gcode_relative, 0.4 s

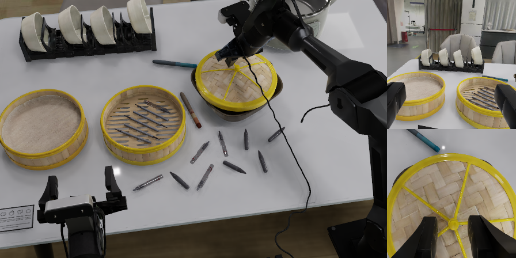R 490 -100 159, 42 17 -89, 36 -93 -1, 27. L 182 290 202, 100 0 2, 0 -100 1, 90. Camera -298 165 966, 59 -12 -80, -18 -98 1

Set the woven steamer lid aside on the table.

T1 G91 G1 X-1.1 Y1.1 Z-15.5 A-0.4 B1.7 C0.2 S26.3
